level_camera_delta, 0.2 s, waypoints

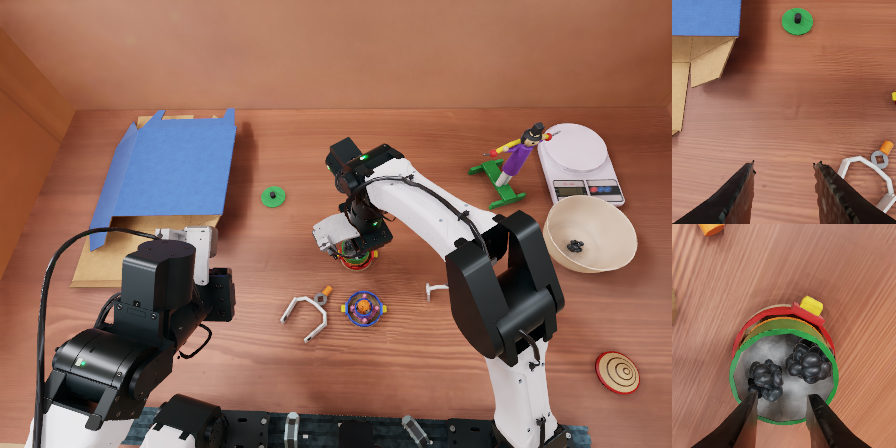R 21 685 297, -8 100 -4, -40 0 92, 27. L -210 543 184, 2 77 64, 100 0 -3, 33. Camera 752, -4 90 44, 100 4 0

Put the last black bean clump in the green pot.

R498461507505500502499 L500500500500500500499
